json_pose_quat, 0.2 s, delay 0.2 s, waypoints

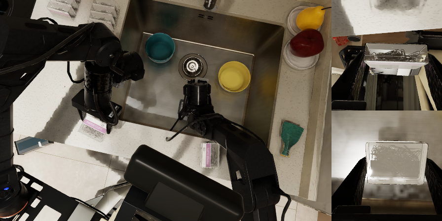R 421 12 76, 38 12 -92, 29 -96 -1, 66. L 215 219 289, -57 -2 -82, 3 -100 0, 67. Camera 241 33 903, 14 7 -99, 45 -89 0
{"right": {"position": [0.421, 0.012, 0.076], "rotation": [0.033, -0.968, -0.144, -0.203], "gripper": 0.066}, "left": {"position": [0.215, 0.219, 0.289], "rotation": [0.005, 0.954, 0.012, -0.299], "gripper": 0.067}}

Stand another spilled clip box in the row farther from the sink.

{"right": {"position": [0.420, 0.013, 0.079], "rotation": [0.040, -0.971, -0.133, -0.193], "gripper": 0.055}, "left": {"position": [0.217, 0.222, 0.294], "rotation": [0.007, 0.960, 0.014, -0.281], "gripper": 0.054}}
